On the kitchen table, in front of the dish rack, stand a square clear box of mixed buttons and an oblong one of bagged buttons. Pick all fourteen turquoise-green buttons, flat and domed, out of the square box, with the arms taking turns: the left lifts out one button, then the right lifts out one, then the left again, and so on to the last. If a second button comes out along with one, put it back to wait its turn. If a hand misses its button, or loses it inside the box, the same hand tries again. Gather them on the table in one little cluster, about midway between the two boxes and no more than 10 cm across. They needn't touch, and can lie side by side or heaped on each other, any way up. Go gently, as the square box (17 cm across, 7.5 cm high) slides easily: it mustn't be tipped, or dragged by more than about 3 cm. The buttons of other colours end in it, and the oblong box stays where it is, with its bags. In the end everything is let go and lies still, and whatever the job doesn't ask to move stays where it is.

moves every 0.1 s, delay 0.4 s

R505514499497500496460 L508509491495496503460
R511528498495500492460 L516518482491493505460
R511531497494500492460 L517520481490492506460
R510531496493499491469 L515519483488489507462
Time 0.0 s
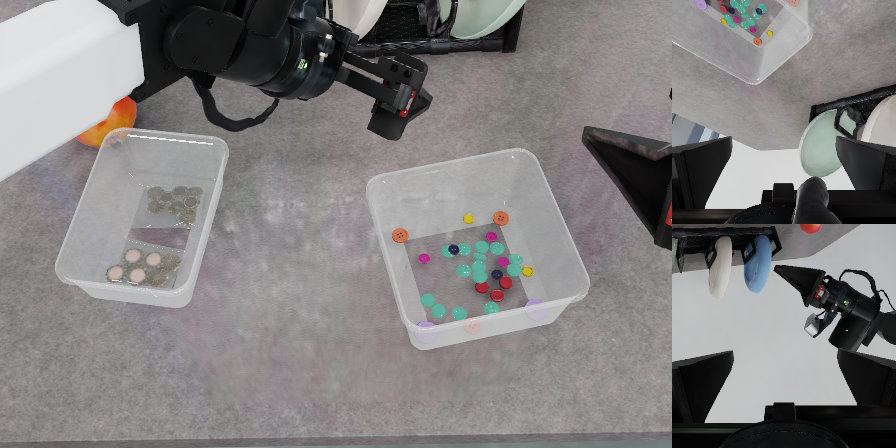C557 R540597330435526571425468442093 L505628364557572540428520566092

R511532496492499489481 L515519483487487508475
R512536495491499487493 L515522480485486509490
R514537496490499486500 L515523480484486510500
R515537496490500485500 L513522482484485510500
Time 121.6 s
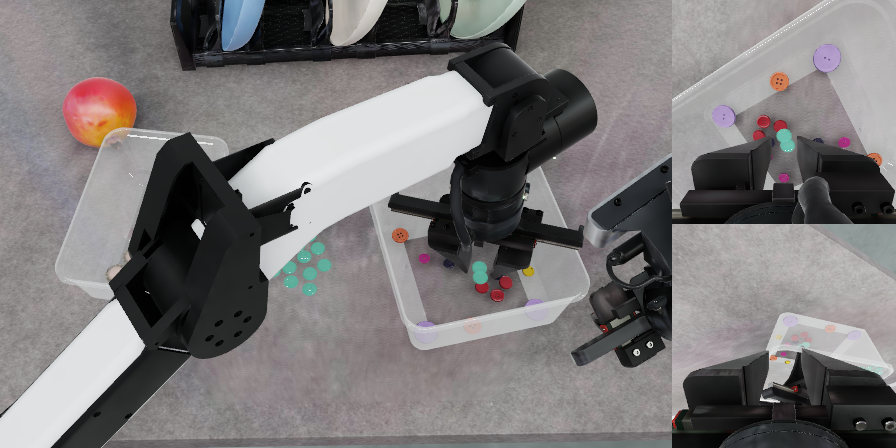C557 R550655325478588543413501451029 L529676346506600496405507532022

L501505500
L501507500
L500507501
L500505501
L500502501500499500486
L500500501500500500486
L500500501500500500493
L500500500500500500495
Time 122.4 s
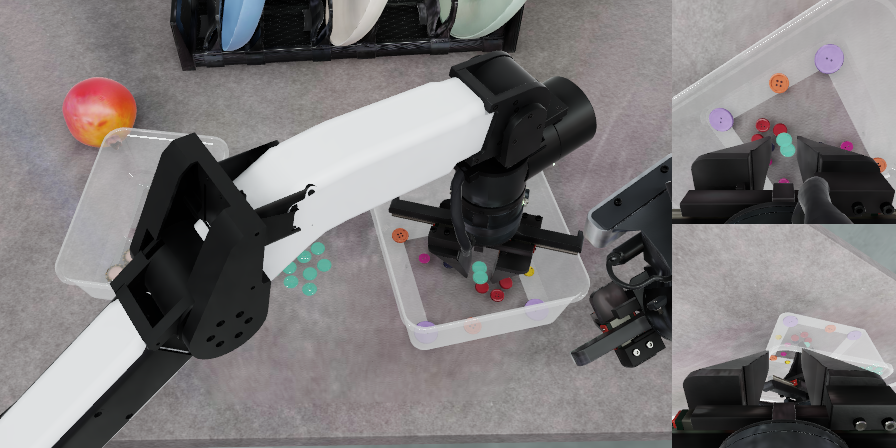C557 R550655325478588543413501451029 L529679346506600496405507532022

L500500500500500500495
L500500500500500500495
L499489500
L499478500501500499490
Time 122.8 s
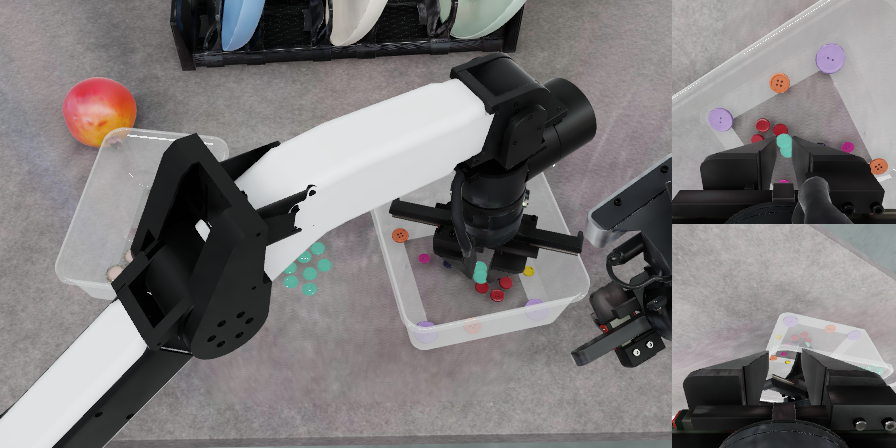C557 R550655325478588543413501451029 L529679346506600496405507531014

L499470500502500497490
L499466499503500495490
L500475500502500496490
L501489500
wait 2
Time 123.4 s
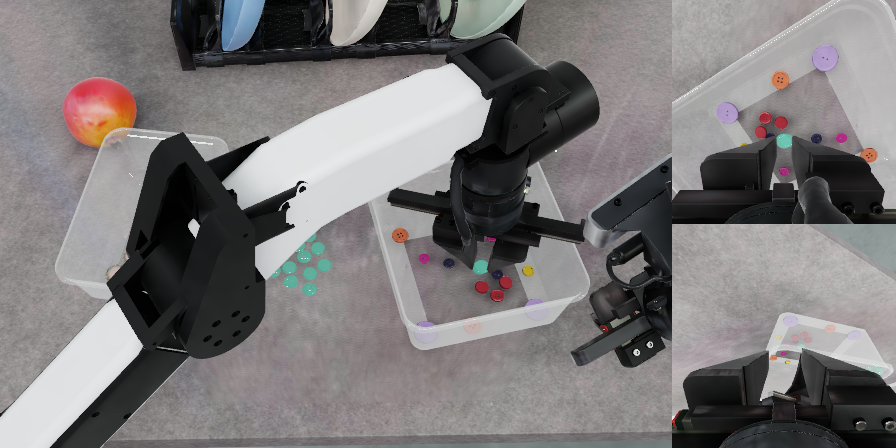C557 R550655325478588543413501451029 L529672346508600497405508531014

hold
hold
L495488501
L490476502
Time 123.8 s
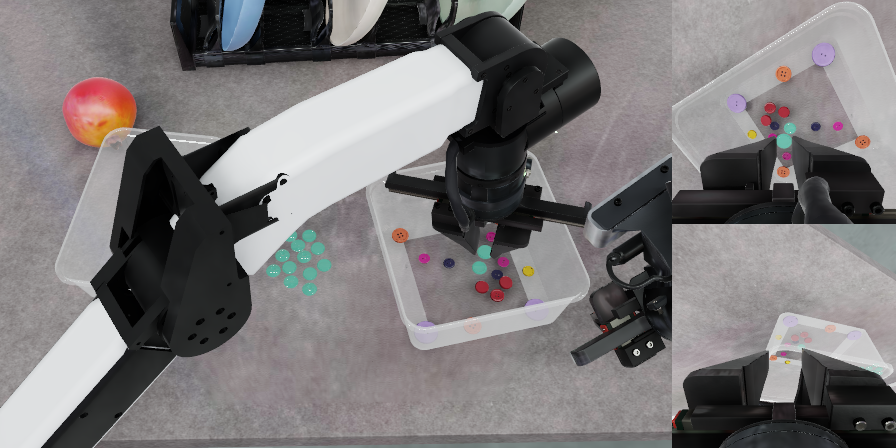C557 R550655325478588543413501451029 L529667347510599499406510531014

L479474504500499500490
L469476506500498500490
L465484509500497500490
L464490510500497499490
L465493509500497499490
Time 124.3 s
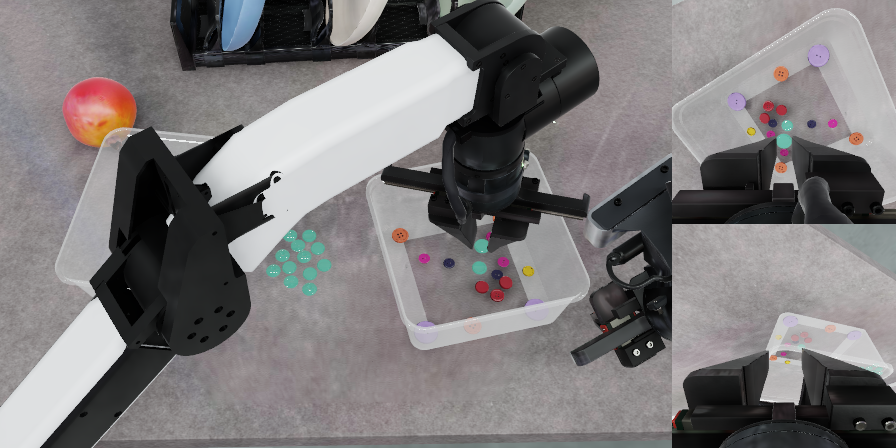C557 R550655325478588543413501451029 L527663347509600499405509531014

L466494509500497499490
L466496509500498499490
L466498509500498499490
L466499509501497499490
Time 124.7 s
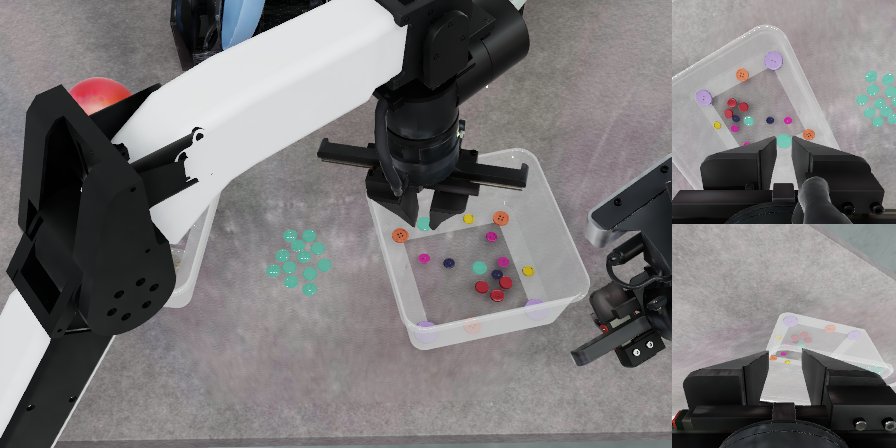C557 R550655325478588543413501451029 L513658349508600498404508526014

L466501509501497500490
L466502509500497500490
L467508509
L469512509501498499490
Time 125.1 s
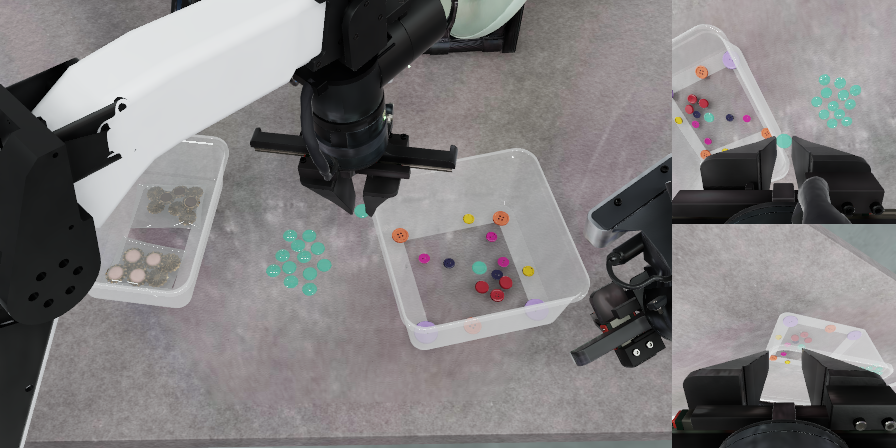C557 R550655325478588543413501451029 L500657352507600497403508522014

L475520508501498499490
L480525507
L488530505501499499490
L495532504
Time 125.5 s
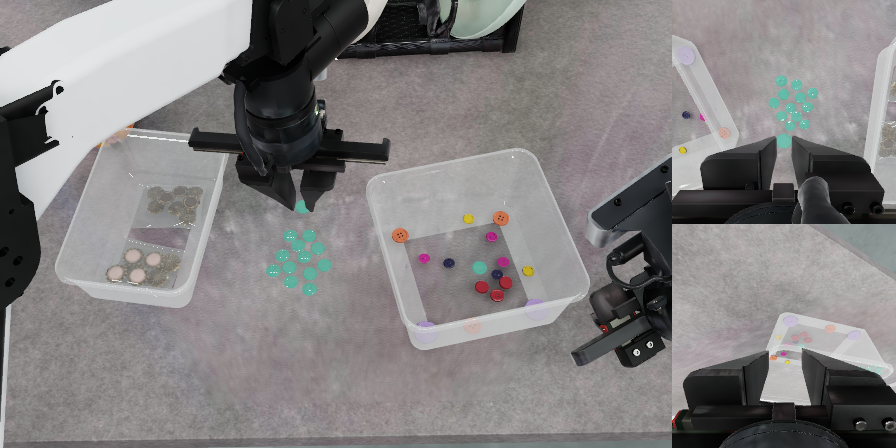C557 R550655325478588543413501451029 L487660355506600497402507517014

L499531504
L500523503
L501515503
L501507502501500499514
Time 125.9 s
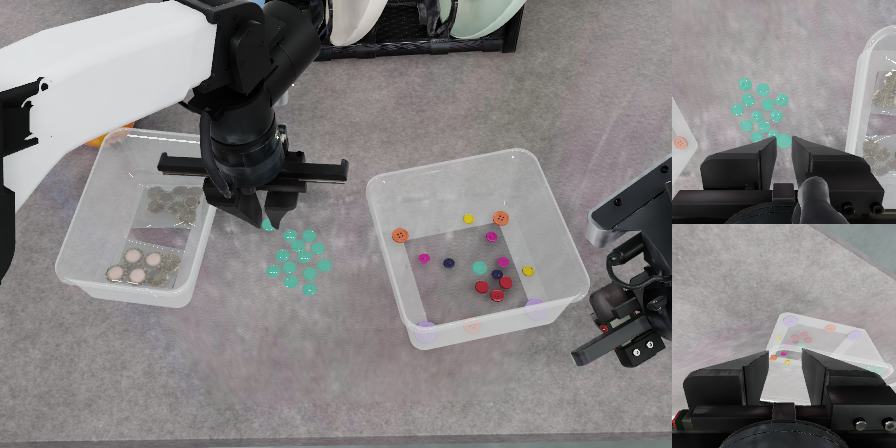C557 R550655325478588543413501451029 L477671357506600496401506514014

L500503501
R497500503499500500493 L500491500
R494500506498500499493 L500481499500500499492
R489499513496499498500 L497469496502502499491
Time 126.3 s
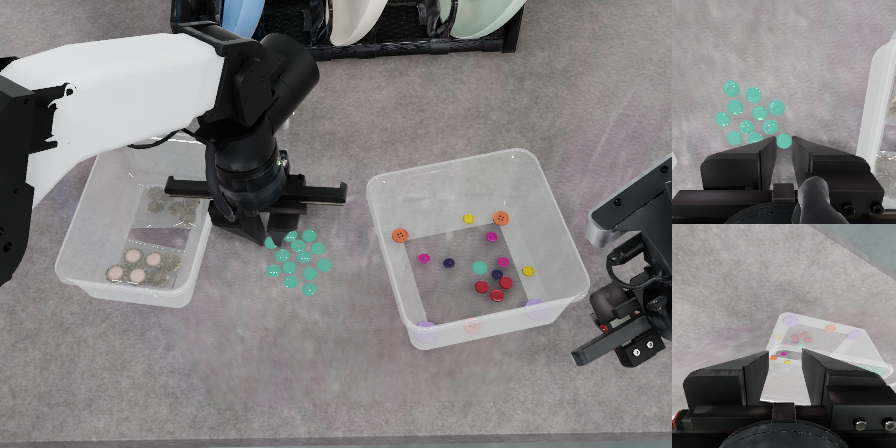C557 R550655325478588543413501451029 L477680358506600497401507514015

R486498518495500496500 L496461494504503499495
R484499520495500495500 L495460492505504499500
R483501522493500494500 L489466486508507498512
R481502524490500493500 L485470480511510498512
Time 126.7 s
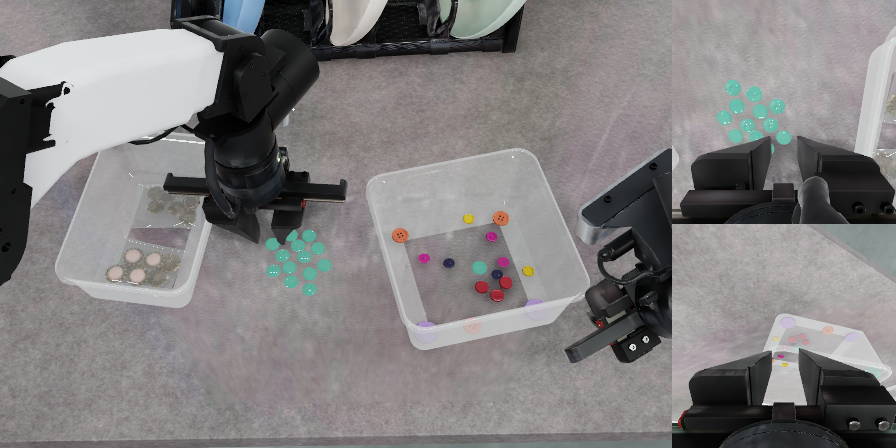C557 R548655326478589539413501450024 L477676358506600497401507514020

R486502517492501494500 L489479485510508498507
R486505516491500492500 L488485484512509498500
R483509519488500490500 L484488478514511497500
R482516521487499490500 L481488475516512497500
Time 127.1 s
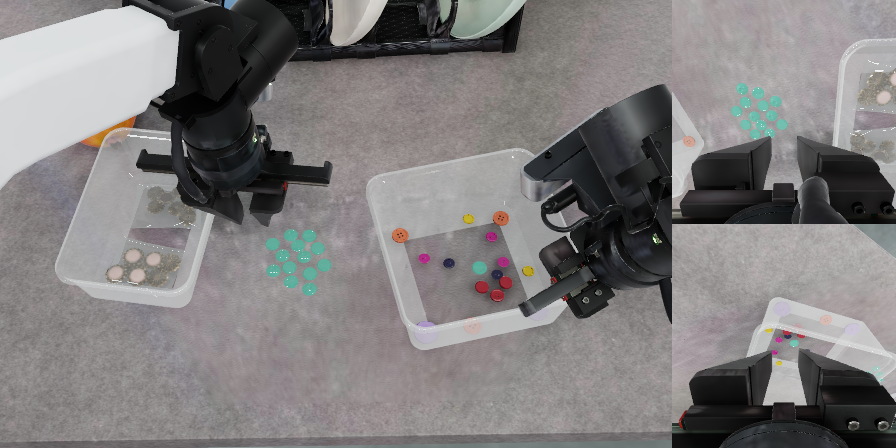C557 R542655333482593532414501448023 L475664355509600503402508518022

R484520518487499490500 L482491477516512496500
R489521512490500492500 L484495480514511497500
R493521508492500493500 L487496482513509497500
R497520505495500495500 L489496485511507498500
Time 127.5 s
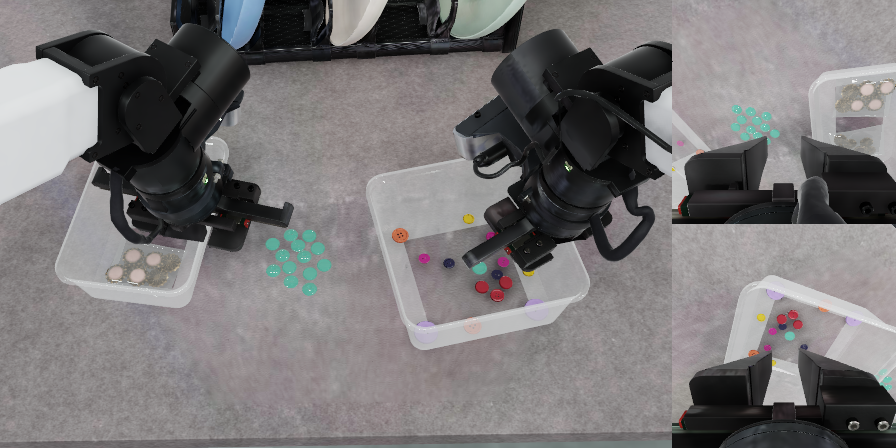C557 R534658343492598517415502447023 L467657344513598517406507532029

R498519503497500496500 L491496487509506498500
R499516502 L493497490507505498500
R499514502 L494497492506504498500
R500510501 L496497495505503499500
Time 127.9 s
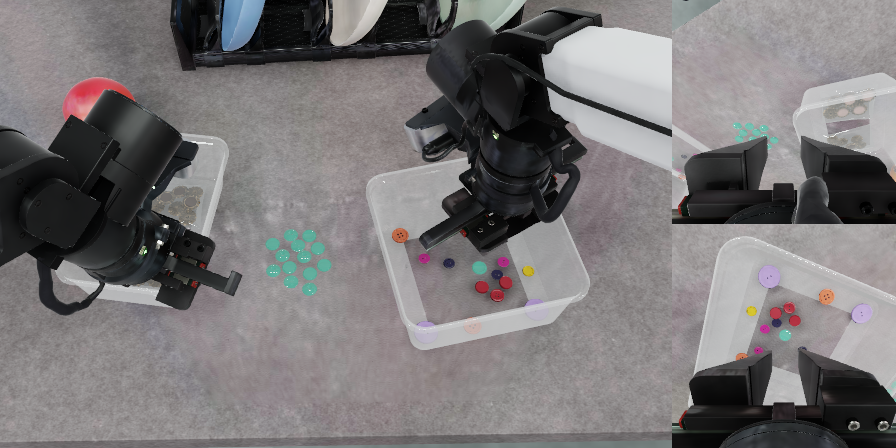C557 R529665348499600506416503445023 L461656336518594529410504543029

R501509499 L497497496504503499500
R502509498 L497497496503502499500
R502510498 L497497495503502498500
R502510499 L496498494503502498500
